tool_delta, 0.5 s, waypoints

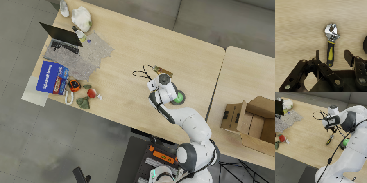R 146 1293 181, -2 100 3, 91 3 -42, 63. Camera 1403, 0 99 10, 100 0 0

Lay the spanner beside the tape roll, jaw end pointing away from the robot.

R481511467497498500499
